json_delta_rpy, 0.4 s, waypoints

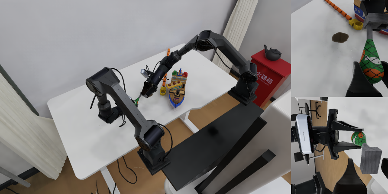R 308 118 139, -20 84 -50, 12 -49 -87, 50. L 312 195 95, 25 -84 -48, -95 -30 3, 35. Camera -257 508 932, 53 -37 -77, -57 -82 0

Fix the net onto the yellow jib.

{"right": {"position": {"x": 1.2, "y": 0.3, "z": -2.3}, "rotation": {"roll": -0.1, "pitch": 0.0, "yaw": -0.4}, "grip": 0.00}, "left": {"position": {"x": 0.2, "y": 0.8, "z": 0.1}, "rotation": {"roll": 0.0, "pitch": -0.1, "yaw": 0.1}, "grip": 0.00}}
